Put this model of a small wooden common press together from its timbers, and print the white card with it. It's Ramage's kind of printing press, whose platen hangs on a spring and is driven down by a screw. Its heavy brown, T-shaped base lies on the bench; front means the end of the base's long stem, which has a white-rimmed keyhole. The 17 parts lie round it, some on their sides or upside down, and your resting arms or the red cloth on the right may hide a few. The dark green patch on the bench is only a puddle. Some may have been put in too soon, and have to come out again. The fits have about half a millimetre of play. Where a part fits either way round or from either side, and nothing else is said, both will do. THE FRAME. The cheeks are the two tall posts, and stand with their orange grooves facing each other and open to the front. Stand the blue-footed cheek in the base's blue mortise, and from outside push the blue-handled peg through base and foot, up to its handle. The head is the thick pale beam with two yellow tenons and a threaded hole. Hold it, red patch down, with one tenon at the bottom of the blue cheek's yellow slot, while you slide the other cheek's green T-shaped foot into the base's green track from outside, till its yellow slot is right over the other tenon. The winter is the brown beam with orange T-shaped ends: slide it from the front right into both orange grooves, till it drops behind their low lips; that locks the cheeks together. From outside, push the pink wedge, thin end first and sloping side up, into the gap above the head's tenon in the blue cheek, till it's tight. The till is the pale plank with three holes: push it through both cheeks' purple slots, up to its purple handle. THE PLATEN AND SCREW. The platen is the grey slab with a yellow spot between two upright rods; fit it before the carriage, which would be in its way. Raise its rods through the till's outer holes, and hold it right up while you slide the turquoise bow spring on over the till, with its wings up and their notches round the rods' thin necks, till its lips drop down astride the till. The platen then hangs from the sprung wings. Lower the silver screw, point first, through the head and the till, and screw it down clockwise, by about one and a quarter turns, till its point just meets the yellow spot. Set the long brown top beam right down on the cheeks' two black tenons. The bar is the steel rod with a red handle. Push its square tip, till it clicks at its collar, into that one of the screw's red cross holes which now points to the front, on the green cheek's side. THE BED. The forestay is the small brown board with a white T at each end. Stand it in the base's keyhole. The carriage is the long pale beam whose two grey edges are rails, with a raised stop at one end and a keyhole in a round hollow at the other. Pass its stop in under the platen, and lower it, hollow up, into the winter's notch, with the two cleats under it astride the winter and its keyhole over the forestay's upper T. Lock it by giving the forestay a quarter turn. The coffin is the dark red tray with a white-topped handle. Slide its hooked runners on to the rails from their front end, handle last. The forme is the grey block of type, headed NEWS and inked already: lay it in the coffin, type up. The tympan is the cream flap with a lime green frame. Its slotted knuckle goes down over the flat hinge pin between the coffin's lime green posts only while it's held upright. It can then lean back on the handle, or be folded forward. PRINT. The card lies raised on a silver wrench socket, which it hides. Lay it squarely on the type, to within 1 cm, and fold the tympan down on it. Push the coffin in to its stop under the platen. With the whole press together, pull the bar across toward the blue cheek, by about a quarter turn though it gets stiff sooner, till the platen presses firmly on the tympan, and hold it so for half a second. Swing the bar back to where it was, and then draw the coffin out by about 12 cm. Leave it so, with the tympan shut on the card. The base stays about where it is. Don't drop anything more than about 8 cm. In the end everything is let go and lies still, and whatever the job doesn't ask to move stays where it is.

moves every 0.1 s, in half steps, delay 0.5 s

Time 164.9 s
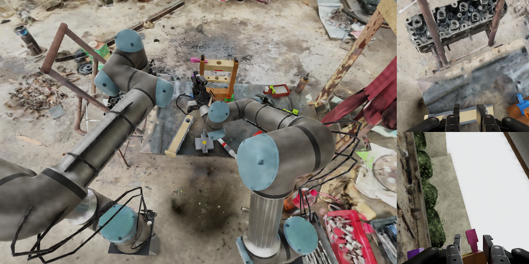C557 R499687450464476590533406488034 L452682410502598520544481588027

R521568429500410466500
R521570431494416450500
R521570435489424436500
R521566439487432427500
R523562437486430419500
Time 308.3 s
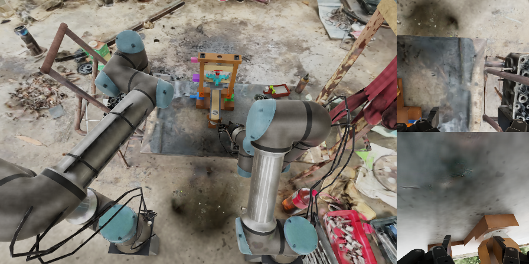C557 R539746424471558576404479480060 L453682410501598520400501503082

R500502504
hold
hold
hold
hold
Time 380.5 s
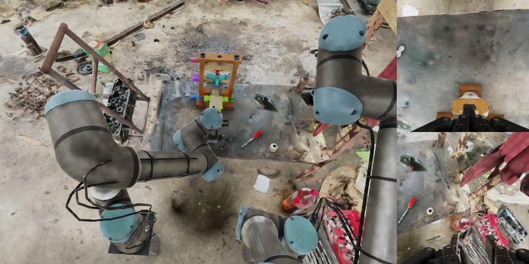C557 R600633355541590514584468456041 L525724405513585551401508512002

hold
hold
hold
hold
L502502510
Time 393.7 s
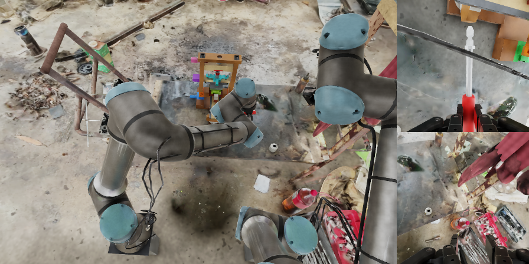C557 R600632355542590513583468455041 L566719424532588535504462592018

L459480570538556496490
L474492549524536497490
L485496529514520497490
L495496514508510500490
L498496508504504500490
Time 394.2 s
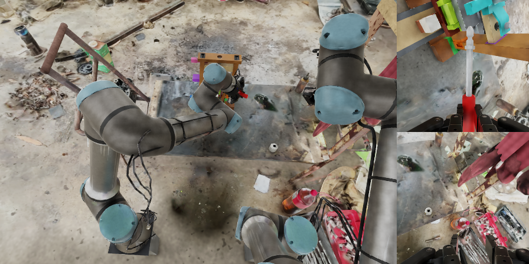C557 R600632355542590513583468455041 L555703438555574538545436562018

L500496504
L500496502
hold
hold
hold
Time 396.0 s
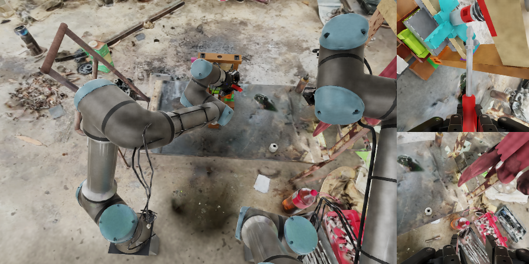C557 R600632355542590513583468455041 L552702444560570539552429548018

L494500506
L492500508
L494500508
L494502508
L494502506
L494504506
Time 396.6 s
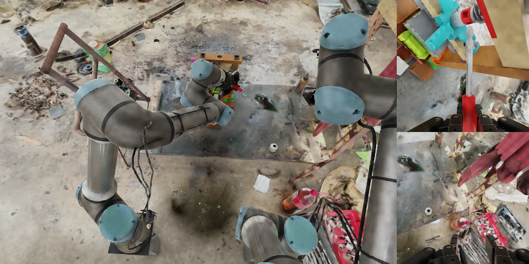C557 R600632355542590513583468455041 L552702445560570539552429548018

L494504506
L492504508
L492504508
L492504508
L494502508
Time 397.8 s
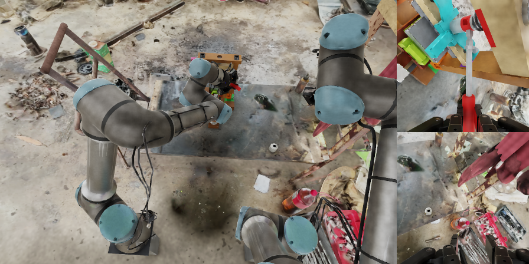C557 R600632355542590513583468455041 L550702447560570539552429548018

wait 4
L498502502
L496502502
L496502504502500502490
L496502506
L494502506
L494502508
L494500508
L494500508
L494500506
L494500506
L494500506
L492500506
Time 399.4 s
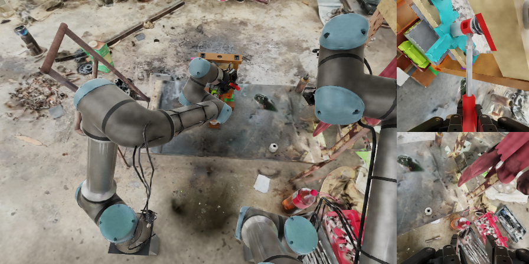C557 R600632355542590513583468455041 L550702448559570539552429547018

L492500506
L494500506
L494500506
L494500508
L494500508
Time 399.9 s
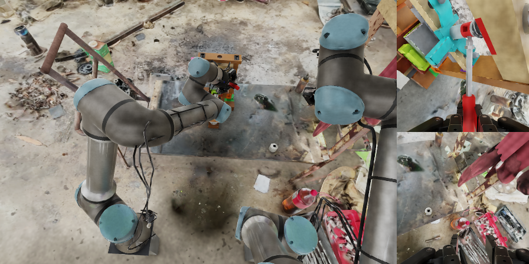C557 R600632355542590513583468455041 L549702448559570540552429547018

L494500508
L494500506
L494498506
L494498504
L496498504
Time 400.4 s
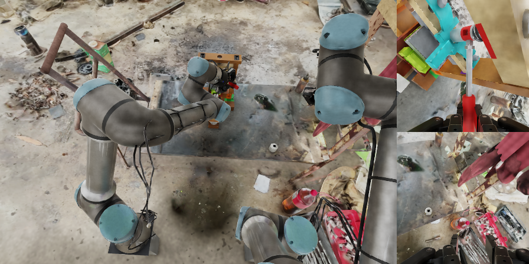C557 R600632355542590513583468455041 L548703449559570540552429547018

L496498502
L498498502
hold
hold
L500500502500498500514
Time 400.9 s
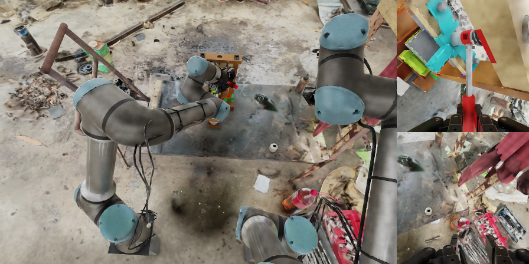C557 R600632355542590513583468455041 L547703450559570540552429547018

L500500502500498500507
L500500502500498500507
L500500500500500500507
L500500500500500500507
hold
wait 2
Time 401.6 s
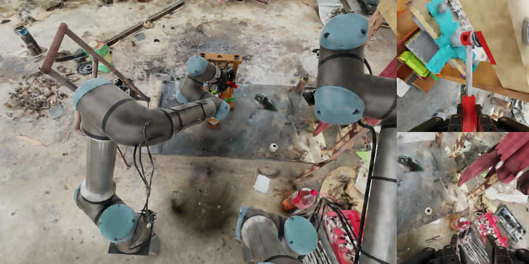C557 R600632355542590513583468455041 L547702450559570540552429547018

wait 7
L512504493496506496500
L523506485492512492500
L531508479490518490500
L533510474487520489500
L515510473500516496500
L497506474514510505500
L473504473531502517500
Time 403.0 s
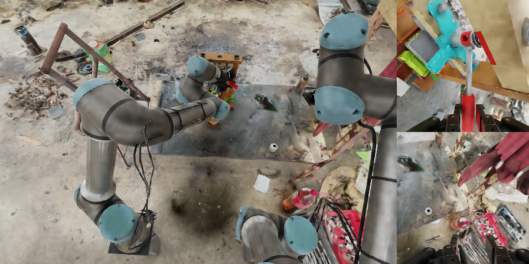C557 R600632355542590513583468455041 L548703450560570538552429547025

L457502470541498526500
L441498469552498538500
L427498469558498545500
L419498474561504555500
L415498478559510561500
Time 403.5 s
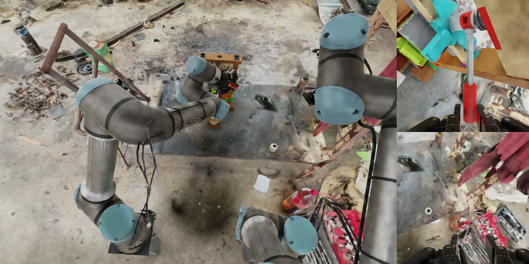C557 R600632355542590513583468455041 L550704446564569533555428543025

L415498484555520566500
L417500488551528568500
L422500494545536568500
L424500497541540568500
L426502503537548566500
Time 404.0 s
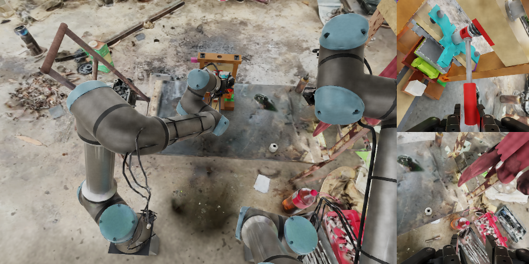C557 R600632355542590513583468455041 L541704442549569553570433523025

L426502507535552566500
L427504513533558563500
L425504517531562559500
L425504525528568551500
L423502532524574543500
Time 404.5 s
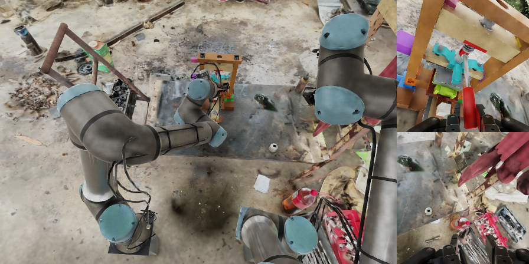C557 R600632355542590513583468455041 L529704441535568564591459494025

L441502527517558529500
L457502520511540520500
L474502511506522510500
L484502507502510506500
L490502502
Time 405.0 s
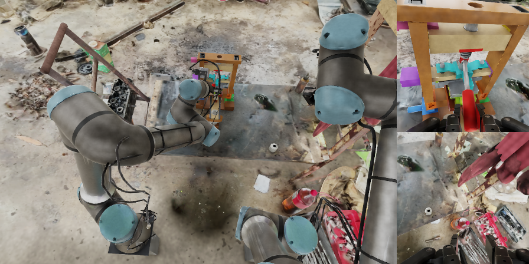C557 R600632355542590513583468455041 L519704443536568564591491459025

L492502502
L494502502
L494502502
L494502502
L481502513500518500500
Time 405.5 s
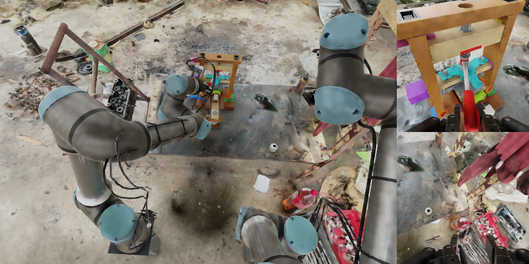C557 R600632355542590513583468455041 L515704446541568561583500444025

L467502524500538502500
L461502530502546502500
L460504534502548502500
L462504534500546500500
L464504534500544500500
L468504536500542500500
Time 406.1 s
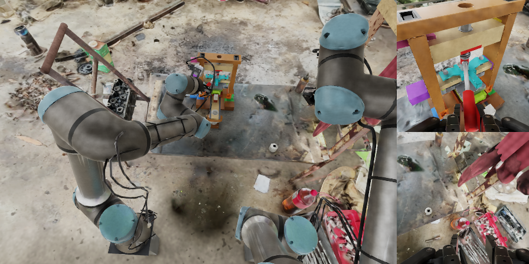C557 R600632355542590513583468455041 L514704446543568559580500441025

L470504535500542500500
L472504537500542500500
L472504537500542502500
L475504533500536502500
L479504529500530500500
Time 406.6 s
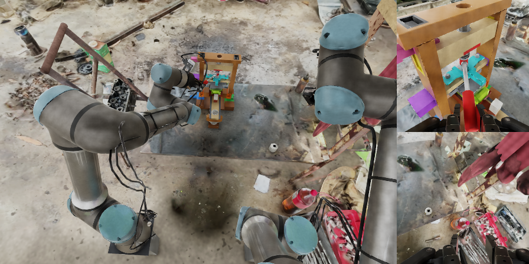C557 R600632355542590513583468455041 L509704451557568546563500422025

L483504525500526500500
L485504523500522500500
L487504521500520500500
L489504521500518502500
L491502516500514502500
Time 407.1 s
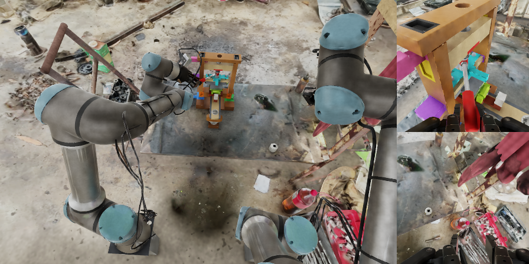C557 R600632355542590513583468455041 L506704456565568533545501411025

L493502512500508502500
L494504508
L494504504
L494504502
L496504502
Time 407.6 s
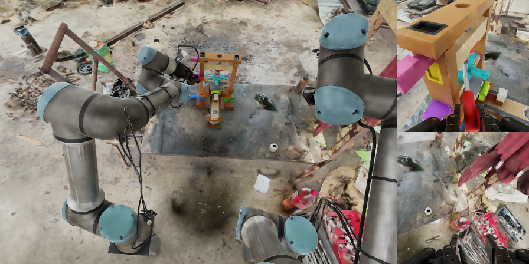C557 R600632355542590513583468455041 L504704459569568526534501406025

L496502502
L496502502
L496502502
L496502502
L496502502
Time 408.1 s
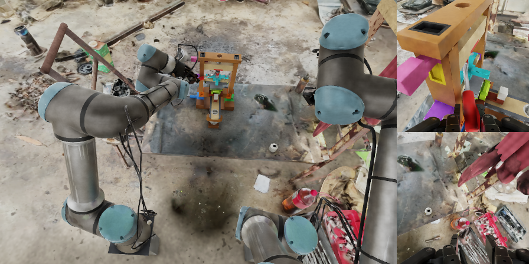C557 R600632355542590513583468455041 L504704460569568524532501405025

L496502502
L496502502
L496502502
L496502502
L496502502
L496502502
L496502502
L503502484500478500500
L512502463498454500500
L526502447498434500500
L537500434500420500500
L547496432500412498500
L553496432502410498500
L559494437498408494500
L563494443493408488500
L568494451487412479500
L568494457483416469500
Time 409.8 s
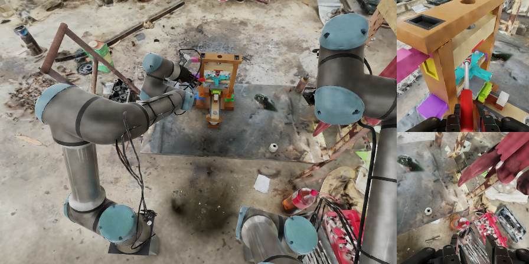C557 R600632355542590513583468455041 L507705454559569542558501418025

L568496465478424457500
L567496471476428449500
L567498477471434443500
L567498483469440439500
L570500491465446436500
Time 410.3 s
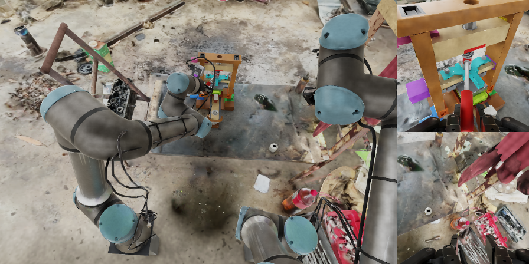C557 R600632355542590513583468455041 L517705446537569562589494454025

L572500495461450434500
L576500501455458430500
L578500504451464430500
L581500512445474430500
L583500518441482433500
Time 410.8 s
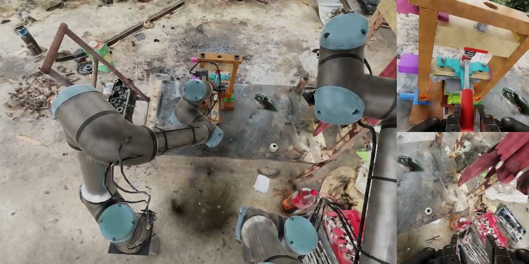C557 R600632355542590513583468455041 L527704442534568565593464490025

L579498522439490441500
L575498527437496447500
L563498525444500459500
L551498524450502466500
L533494517461502476500
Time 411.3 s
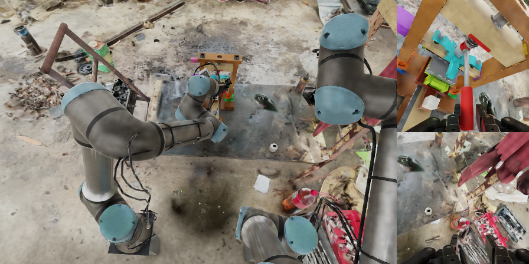C557 R600632355542590513583468455041 L539704443547569555573434520025

L517490511471502483500
L492478500482502491500
L474466491488502495500
L459462488488496495507
L451458486484490493507
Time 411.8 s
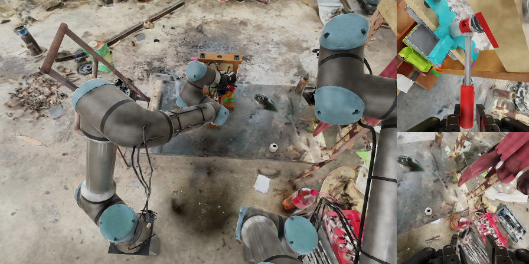C557 R600632355542590513583468455041 L549704446563569535556428541025

L439476489471480487507
L432494493459470484507
L420514496443458477500
L412530496431450473500
L406542494423442470500
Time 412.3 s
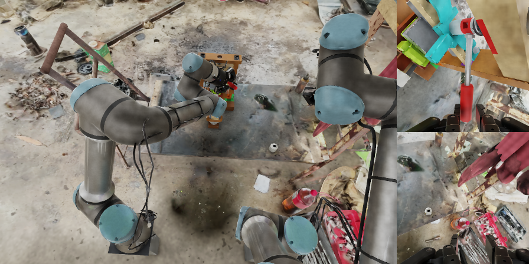C557 R600632355542590513583468455041 L547700446567569529552429547025

L403550490418438468500
L407560488416436466500
L413566488414436466500
L433570489418440468500
L450572494423444470500
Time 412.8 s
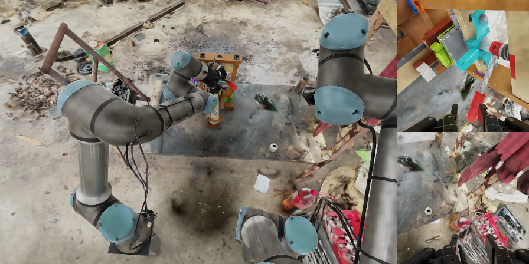C557 R600632355542590513583468455041 L536701445569568524533441573032

L480572499435452473500
L504570504445460479500
L512554505463472484500
L512536503478482491500
L506522502488490495500
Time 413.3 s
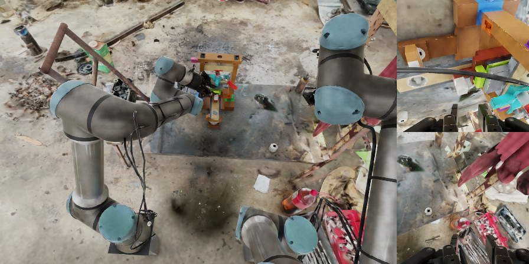C557 R600632355542590513583468455041 L524710444574565518497476597032

L504510500494496498500
L502506498
L502504498
hold
hold
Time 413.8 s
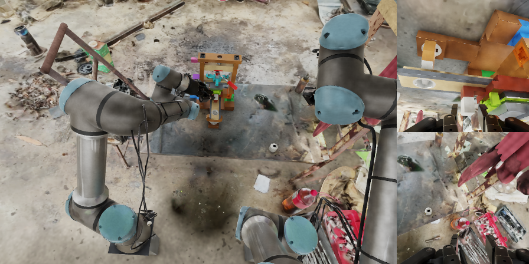C557 R600632355542590513583468455041 L524718444577562517479499598032

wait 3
L510508504
L520516505
L530524509
L537528510502500498500
L535526510
L530524509
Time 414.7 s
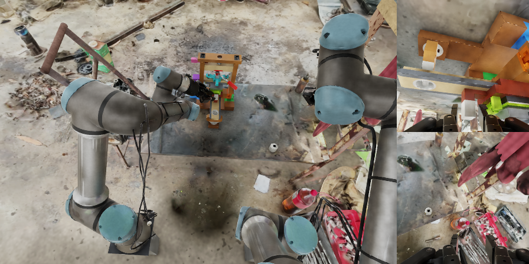C557 R600632355542590513583468455041 L524719444577562516479500598032

L522518503
L516512499
L510508490
L505504480
L500504462
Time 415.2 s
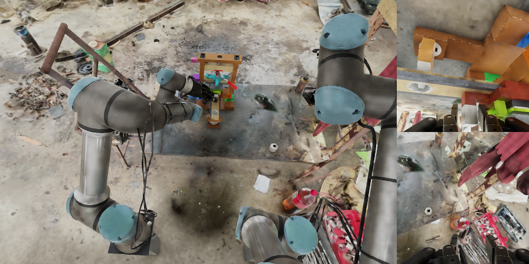C557 R600632355542590513583468455041 L529723445577562516479500598032

L498500448
L495496438
L495496432
L495496430
L495496430
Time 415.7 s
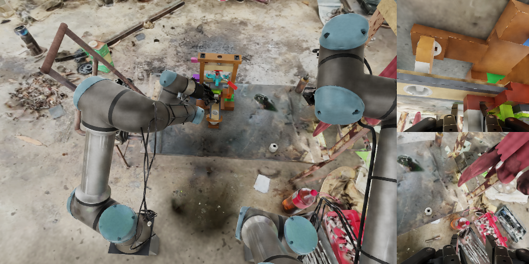C557 R600632355542590513583468455041 L531725443577561516479500598032

L495496428
L495496428
L495498428
L495496428
L495498428
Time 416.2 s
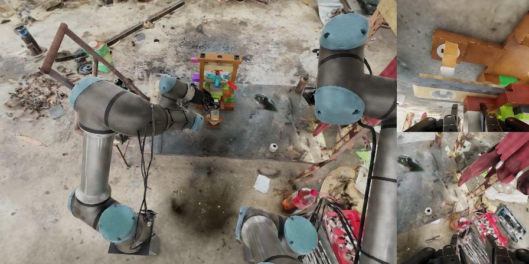C557 R600632355542590513583468455041 L530725434577561516479500598032

L495496428
L495496442
L496496456
L497496468
L497498476
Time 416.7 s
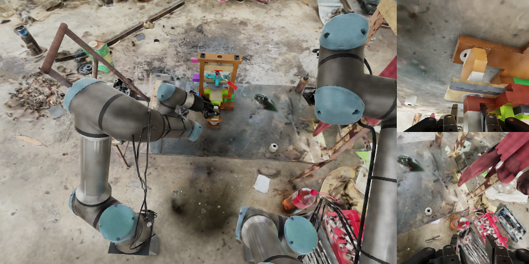C557 R600632355542590513583468455041 L529725423577561516479500598032

L497498486
L500498494
L490490496
L482482497
L460464494
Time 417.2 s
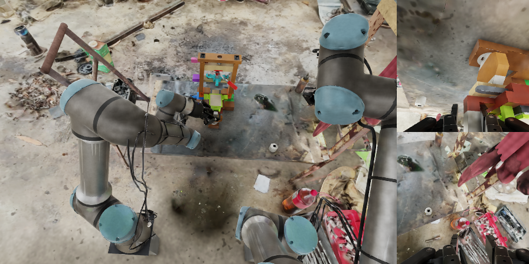C557 R600632355542590513583468455041 L529725415577561516479500598032

L439450489
L423438486
L413432484
L431446487
L452462490
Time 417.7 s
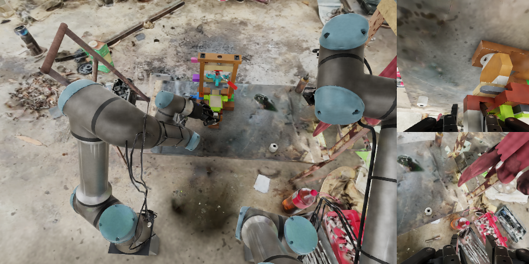C557 R600632355542590513583468455041 L528724414577561516479500598032

L470478495
L484488497
L490492498
L494494500
L496496500
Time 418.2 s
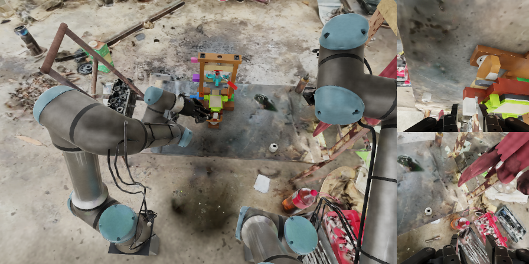C557 R600632355542590513583468455041 L517715412577561516479500598032

hold
hold
hold
hold
hold
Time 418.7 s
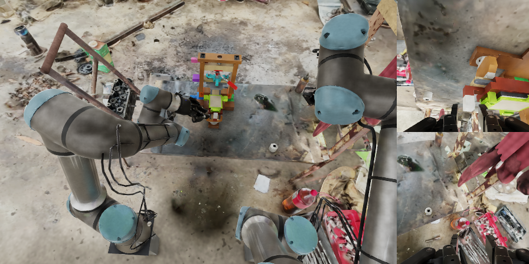C557 R600632355542590513583468455041 L515714412577561516479500598032

hold
hold
hold
hold
hold
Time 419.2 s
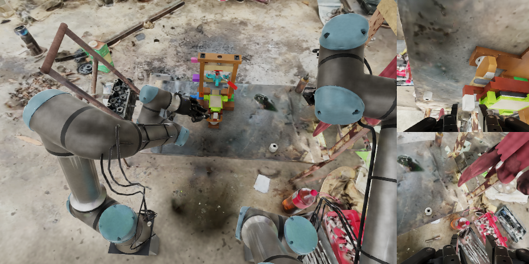C557 R600632355542590513583468455041 L515714412577561517479500598032

hold
hold
hold
hold
hold
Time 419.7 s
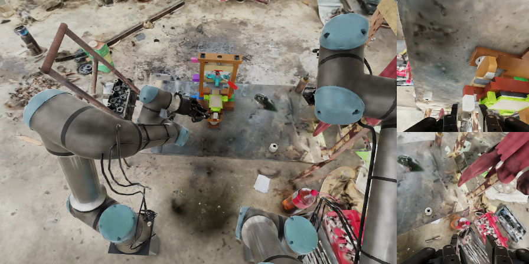C557 R600632355542590513583468455041 L515714412577561517479500598032

done
